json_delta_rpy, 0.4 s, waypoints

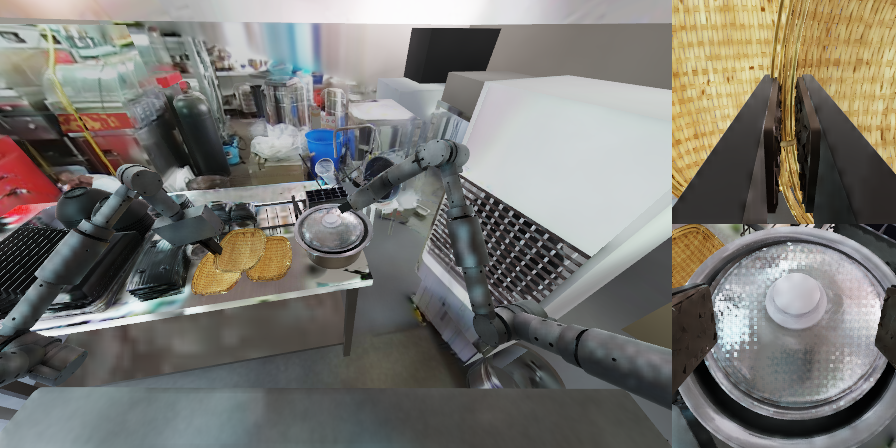R 646 -46 247, 43 53 -73, 78 -62 0, 66. L 566 375 117, 12 -26 -96, 9 -96 27, 5. Base. Camera 81 0 655, 75 0 -66, 0 -100 1

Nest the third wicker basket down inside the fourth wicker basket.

{"right": {"position": {"x": 0.1, "y": 0.0, "z": 0.1}, "rotation": {"roll": 0.0, "pitch": -0.1, "yaw": 0.0}, "grip": 0.83}, "left": {"position": {"x": -27.5, "y": 72.9, "z": -7.6}, "rotation": {"roll": -0.6, "pitch": -1.4, "yaw": -0.7}, "grip": 0.00}}
